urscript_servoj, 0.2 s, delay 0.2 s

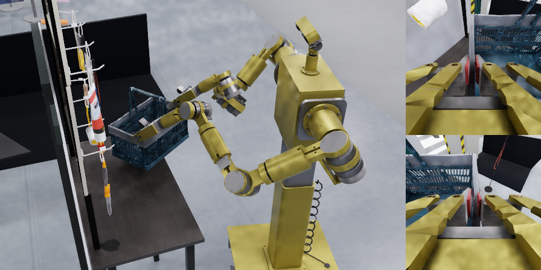R joints -45 110 -158 97 -24 -141 -97, 520 -254 204, 59 -48 -64, -63 -77 0, 8. L joints -147 -98 146 -79 -25 70 -26, 677 -13 205, 58 -50 -64, -64 -77 1, 8. Torso joints 188. Base. Camera 561 1557 1283, -8 -82 -56, -99 10 0
servoj([-0.7936, 1.9185, -2.7514, 1.6847, -0.4248, -2.4606, -1.6976]) # right
rq_move(230) # right
servoj([-2.5671, -1.7176, 2.5447, -1.3853, -0.4318, 1.2198, -0.4592]) # left
rq_move(230) # left
set_torso([0.188])
set_base([0.000, 0.000, 0.0000])

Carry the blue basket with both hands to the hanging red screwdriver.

servoj([-0.7943, 1.9089, -2.7606, 1.7014, -0.4078, -2.4189, -1.7197]) # right
rq_move(255) # right
servoj([-2.5358, -1.6833, 2.5618, -1.4870, -0.3663, 1.2883, -0.5488]) # left
rq_move(255) # left
set_base([0.000, 0.000, 0.0006])
